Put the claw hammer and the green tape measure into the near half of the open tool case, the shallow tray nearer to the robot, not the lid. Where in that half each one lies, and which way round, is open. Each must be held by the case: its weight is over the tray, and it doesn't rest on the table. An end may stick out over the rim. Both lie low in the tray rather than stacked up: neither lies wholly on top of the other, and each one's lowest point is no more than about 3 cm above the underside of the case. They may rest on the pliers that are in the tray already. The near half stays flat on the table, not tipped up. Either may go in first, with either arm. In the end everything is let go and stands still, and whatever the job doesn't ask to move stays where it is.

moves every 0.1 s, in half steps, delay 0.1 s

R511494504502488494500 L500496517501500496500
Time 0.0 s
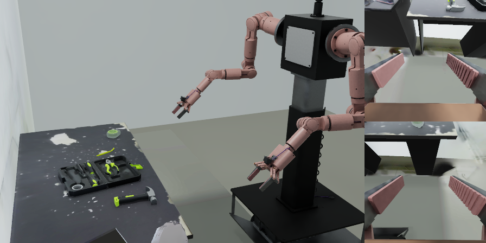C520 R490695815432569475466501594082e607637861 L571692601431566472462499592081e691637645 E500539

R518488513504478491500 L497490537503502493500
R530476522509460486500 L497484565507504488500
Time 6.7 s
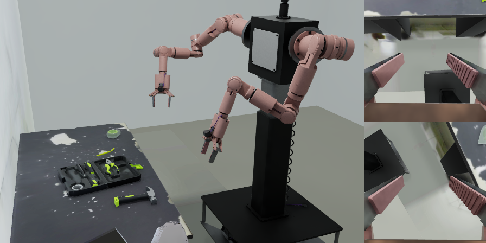C520 R471680805496594466401501515082e525609873 L526680635467594489469500595081e610631642 E500539

B519503500
B519503500
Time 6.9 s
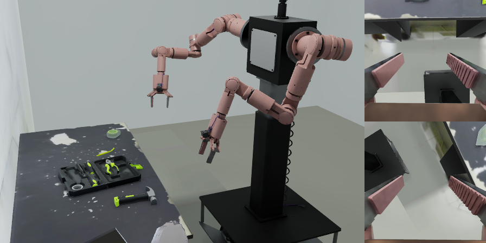C520 R469680804496594466401501515082e523609872 L524680634467594489469500595081e608631641 E500539

B519503500
B519503500
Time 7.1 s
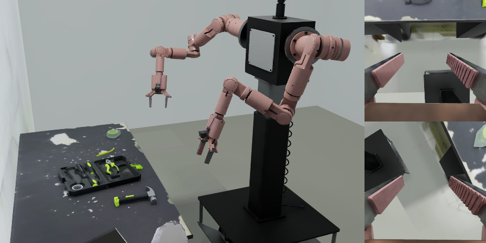C520 R467680803496594466401501515082e520609871 L522680632467594489469500595081e606631640 E500539

B519502500
B519502500
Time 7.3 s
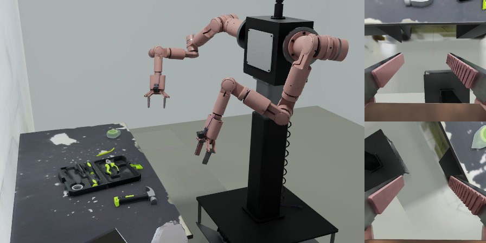C520 R464680802496594466401501515082e518609869 L519680631467594489469500595081e604631639 E500539

B519502500
B520503500
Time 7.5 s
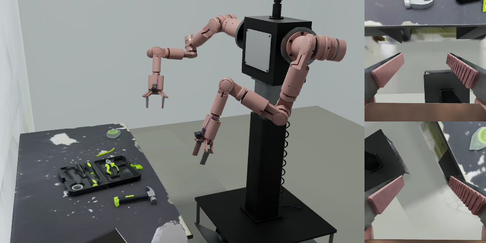C520 R462680801496594466401501515082e516609868 L517680630467594489469500595081e601631638 E500539

B520503500
B520503500
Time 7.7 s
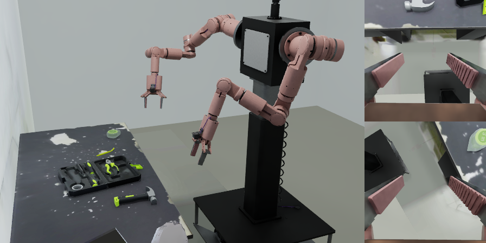C520 R460680800496594466401501515082e514609867 L515680629467594489469500595081e599631637 E500539

B519503500
B519503500
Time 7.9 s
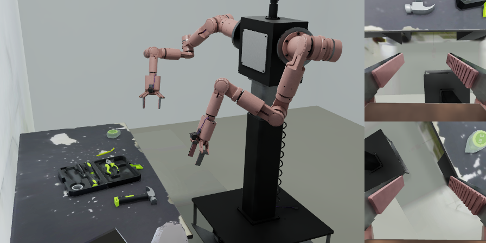C520 R457680798496594466401501515082e511609866 L512680628467594489469500595081e597631636 E500539

B519503500
B519503500
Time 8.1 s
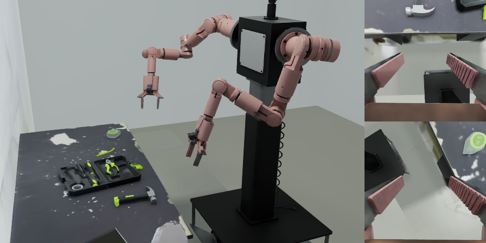C520 R455680797496594466401501515082e509609865 L510680627467594489469500595081e594631635 E500539

B519503500
B519503500
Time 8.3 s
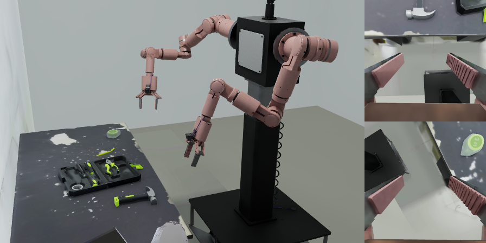C520 R453680796496594466401501515082e507609864 L508680626467594489469500595081e592631634 E500539

B519503500
B519502500
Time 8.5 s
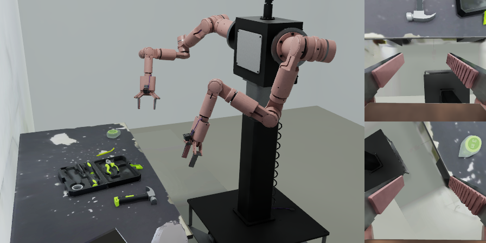C520 R451680795496594466401501515082e505609863 L506680625467594489469500595081e590631633 E500539

B520502500
B520502500
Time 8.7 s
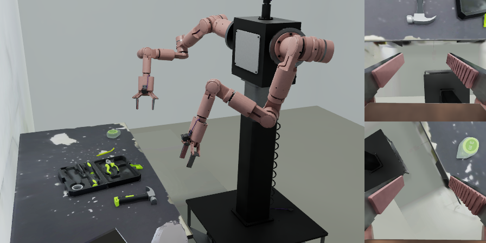C520 R448680794496594466401501515082e502609862 L503680624467594489469500595081e588631632 E500539

B520503500
B519503500
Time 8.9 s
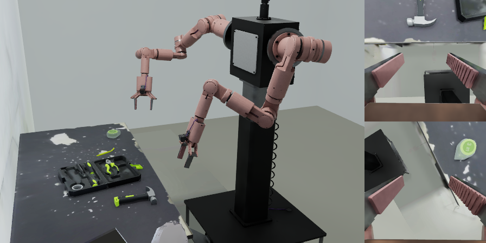C520 R446680793496594466401501515082e500609861 L501680623467594489469500595081e585631631 E500539

B519503500
B519503500
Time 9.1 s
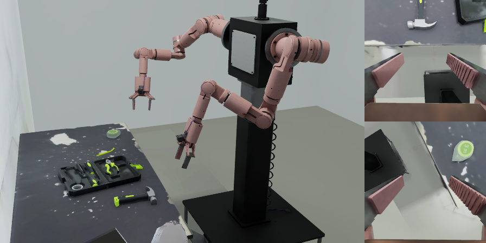C520 R444680792496594466401501515082e498609860 L499680622467594489469500595081e583631629 E500539

B519503500
B519503500
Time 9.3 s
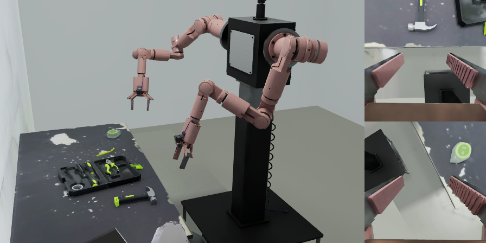C520 R442680791496594466401501515082e495609859 L497680621467594489469500595081e581631628 E500539

B519503500
B519503500
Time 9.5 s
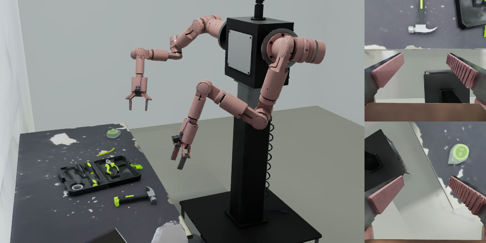C520 R439680790496594466401501515082e493609858 L494680620467594489469500595081e579631627 E500539

B519503500
B520503500
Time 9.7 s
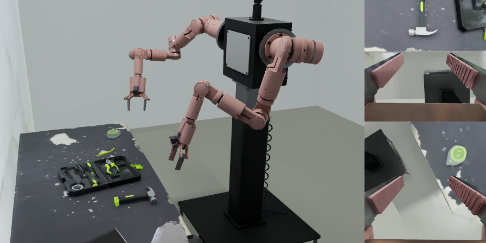C520 R437680789496594466401501515082e491609857 L492680618467594489469500595081e576631626 E500539

B520502500
B520502500
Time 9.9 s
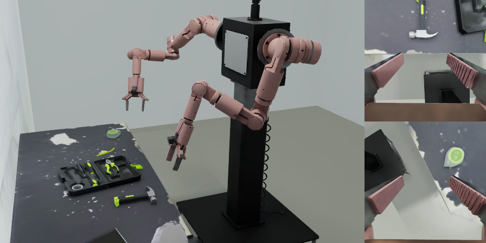C520 R435680787496594466401501515082e489609855 L490680617467594489469500595081e574631625 E500539

B519502500
B519503500
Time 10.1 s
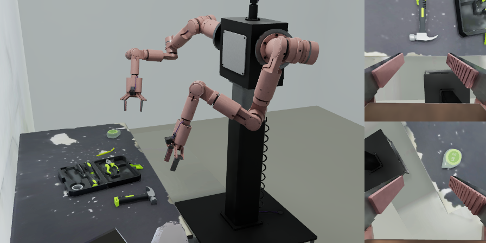C520 R432680786496594466401501515082e486609854 L487680616467594489469500595081e572631624 E500539

B519503500
B519503500
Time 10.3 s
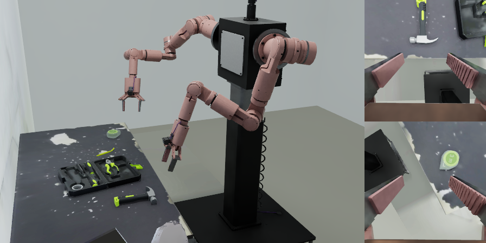C520 R430680785496594466401501515082e484609853 L485680615467594489469500595081e569631623 E500539

B519503500
B519503500
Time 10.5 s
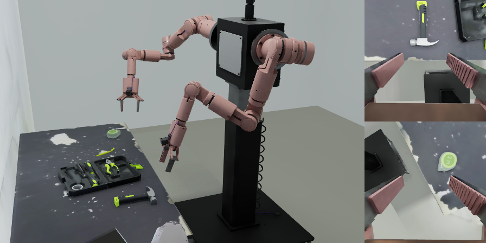C520 R428680784496594466401501515082e482609852 L483680614467594489469500595081e567631622 E500539

B519503500
B520503500
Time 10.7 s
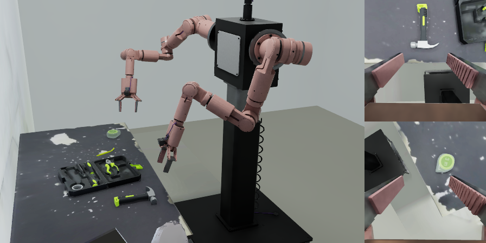C520 R426680783496594466401501515082e480609851 L481680613467594489469500595081e565631621 E500539

B520503500
B520503500
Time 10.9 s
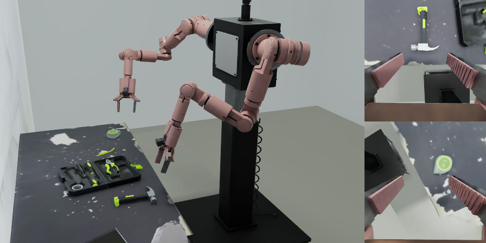C520 R423680782496594466401501515082e477609850 L479680612467594489469500595081e563631620 E500539

B519503500
B519502500
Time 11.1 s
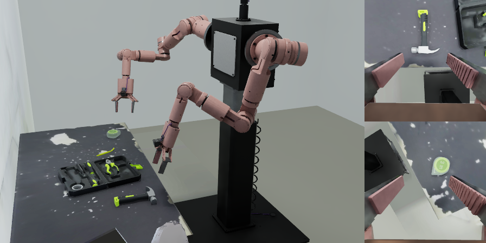C520 R421680781496594466401501515082e475609849 L476680611467594489469500595081e560631619 E500539

B519502500
B519502500
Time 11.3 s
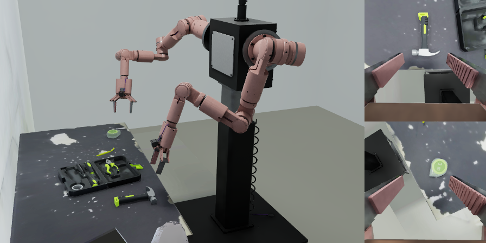C520 R419680780496594466401501515082e473609848 L474680610467594489469500595081e558631617 E500539

B519503500
B519503500
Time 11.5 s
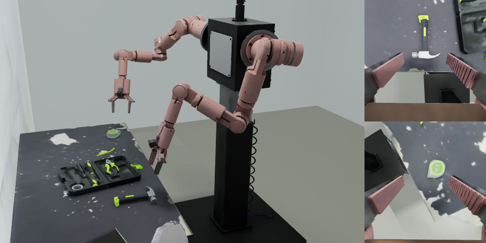C520 R417680779496594466401501515082e470609847 L472680609467594489469500595081e556631617 E500539

B519503500
B520503500
